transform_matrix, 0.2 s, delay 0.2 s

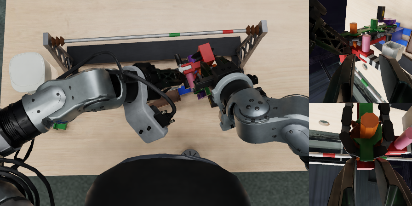R 295 -76 227, 68 25 -69, -34 94 0, 20. L 256 -12 233, 24 -70 -67, -20 64 -74, 29. Camera 109 20 821, 18 0 -98, 2 -100 0
right matrix: -0.649 -0.339 0.682 0.295 -0.233 0.941 0.246 -0.076 -0.725 0.001 -0.689 0.227; gripper: 0.020
left matrix: -0.949 -0.201 0.242 0.256 -0.314 0.642 -0.700 -0.012 -0.014 -0.740 -0.673 0.233; gripper: 0.029

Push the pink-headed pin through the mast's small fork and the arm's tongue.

right matrix: -0.651 -0.338 0.680 0.294 -0.234 0.941 0.243 -0.075 -0.722 -0.001 -0.691 0.226; gripper: 0.038
left matrix: -0.950 -0.203 0.237 0.255 -0.312 0.643 -0.700 -0.013 -0.010 -0.739 -0.674 0.232; gripper: 0.030
